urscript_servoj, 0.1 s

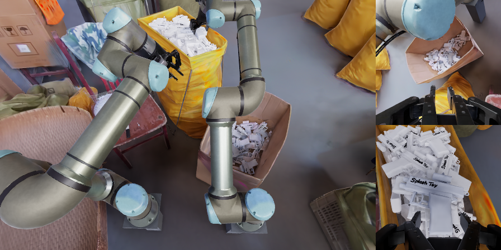R joints 94 -39 14 -90 -82 164, 871 -12 813, 42 18 -89, 38 -92 0, 72. L joints 64 -108 96 -107 -111 -60, 429 82 879, 23 -51 -83, -43 71 -56, 24. Camera -189 7 1419, 57 3 -82, 4 -100 -2
servoj([1.6443, -0.6837, 0.2388, -1.5730, -1.4237, 2.8664]) # right
rq_move(46) # right
servoj([1.1174, -1.8804, 1.6834, -1.8645, -1.9459, -1.0547]) # left
rq_move(186) # left

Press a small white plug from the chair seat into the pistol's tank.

servoj([1.6278, -0.8728, 0.5009, -1.7202, -1.3942, 2.8630]) # right
rq_move(45) # right
